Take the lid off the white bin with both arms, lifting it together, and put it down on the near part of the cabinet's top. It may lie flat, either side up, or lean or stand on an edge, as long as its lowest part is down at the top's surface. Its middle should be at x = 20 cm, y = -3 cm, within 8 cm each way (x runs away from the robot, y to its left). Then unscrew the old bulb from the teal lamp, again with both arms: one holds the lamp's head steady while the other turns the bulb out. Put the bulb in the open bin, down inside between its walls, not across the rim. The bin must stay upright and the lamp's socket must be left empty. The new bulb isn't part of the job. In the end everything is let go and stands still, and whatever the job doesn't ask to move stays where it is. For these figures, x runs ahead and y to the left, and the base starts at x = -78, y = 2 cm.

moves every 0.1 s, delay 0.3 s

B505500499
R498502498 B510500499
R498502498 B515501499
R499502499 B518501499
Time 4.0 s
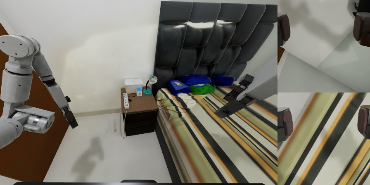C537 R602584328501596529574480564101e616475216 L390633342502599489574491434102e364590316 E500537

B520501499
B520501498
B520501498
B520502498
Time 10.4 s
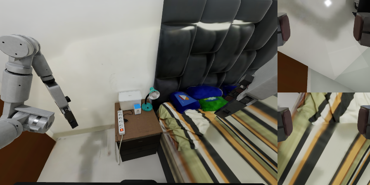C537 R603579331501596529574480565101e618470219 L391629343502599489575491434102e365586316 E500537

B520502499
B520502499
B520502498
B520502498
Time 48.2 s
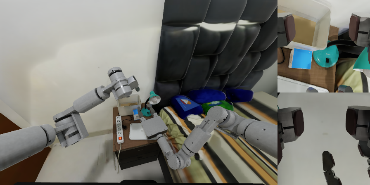C537 R512655398466504594406499466072e600592322 L489632421511575565588462529090e415596321 E500537

Re499503499
hold
hold
hold
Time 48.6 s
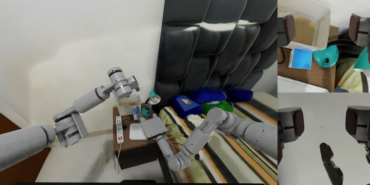C537 R510653396464501593407492464074e600594321 L489632421511575565588462529090e415596321 E500537

hold
hold
hold
hold
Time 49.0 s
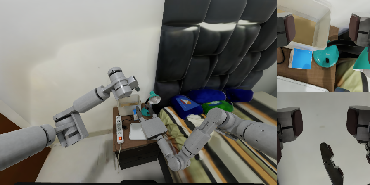C537 R510653396464501593407492464074e600594321 L489632421511575565588462529090e415596321 E500537

hold
B502500495
B503500489
B504501485
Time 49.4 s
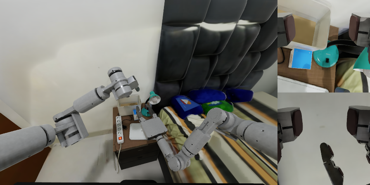C537 R510653396464501593407492464072e600594321 L489632421511575565588462529090e415596321 E500537

B505501481
B506501479
B506501478
B506501478
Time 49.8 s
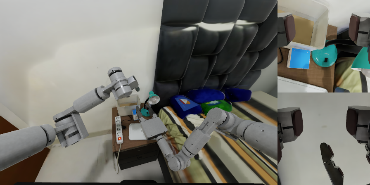C537 R511653396465501594407492465070e600594321 L491632421512575565588462528090e416596322 E500537

B506501478
B506501477
B506501477
B506501477
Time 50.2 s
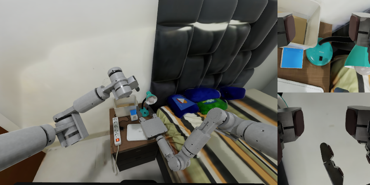C537 R511653396464501593407492464073e600594321 L490631421512575565588462528090e416596322 E500537

B506501477
B506501477
B506501478
B506501478
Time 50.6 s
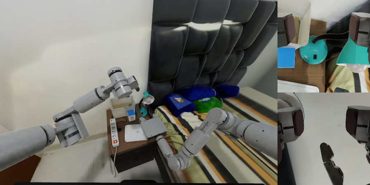C537 R509652399465501594407492465074e598593323 L489630424512575565588462528090e413595325 E500537

B506501477
B506501477
B506501477
B506501477
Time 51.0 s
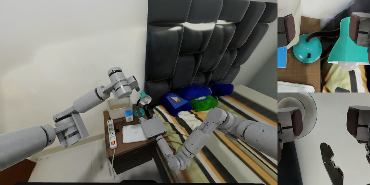C537 R509652399465501594407492465073e598593323 L488630424512575565588462528090e413595325 E500537

B506501477
B506501477
B506501477
B506501477
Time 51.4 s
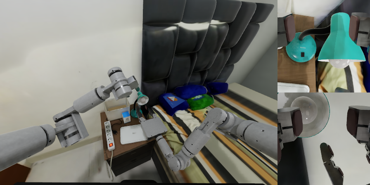C537 R505652399464501593407492464071e594593324 L484631424512575565588462529090e410595324 E500537

B506500477
B504500483
B503500489
B502500493
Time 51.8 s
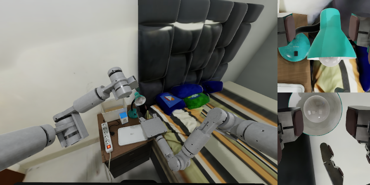C537 R508653396465501594407492465070e596594320 L487632421512575565588462528090e412596321 E500537

hold
hold
hold
hold
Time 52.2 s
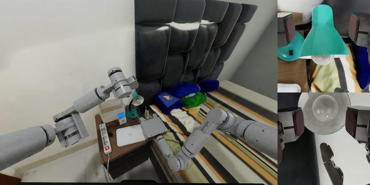C537 R504649395465501594407492465074e593590320 L484628421512575565588462528090e408592321 E500537

hold
hold
hold
hold
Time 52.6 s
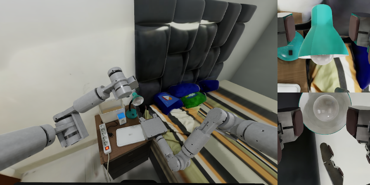C537 R504649395465501594407492465074e593590320 L483628421512575565588462528090e408592321 E500537

hold
hold
hold
hold
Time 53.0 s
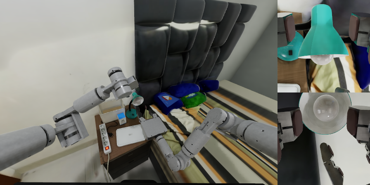C537 R504649395465501594407492465072e593590320 L483628421512575565588462528090e408592321 E500537

hold
hold
hold
hold
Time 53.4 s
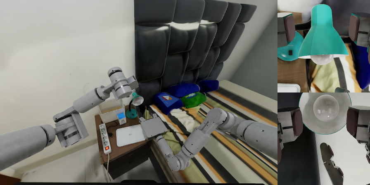C537 R504649395465501594407492465070e593590320 L483628421512575565588462528090e408592321 E500537

hold
hold
hold
hold
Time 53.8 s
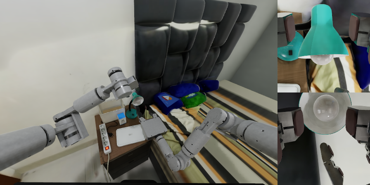C537 R504649395465501594407492465072e593590320 L483628421512575565588462528090e408592321 E500537

hold
hold
hold
hold
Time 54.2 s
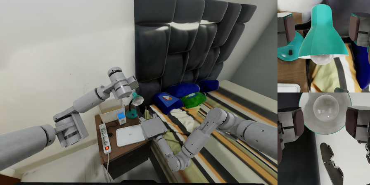C537 R504649395465501594407492465074e593590320 L483628421512575565588462528090e408592321 E500537

hold
hold
hold
hold
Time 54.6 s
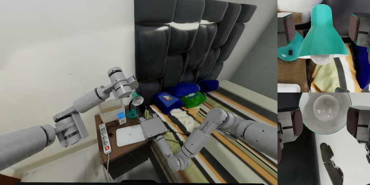C537 R504649395465501594407492465074e593590320 L483628421512575565588462528090e408592321 E500537

hold
hold
hold
hold
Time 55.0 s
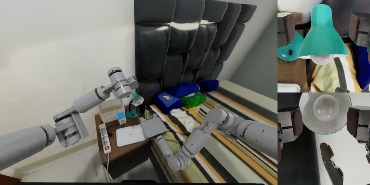C537 R504649395465501594407492465072e593590320 L483628421512575565588462528090e408592321 E500537

hold
hold
hold
hold
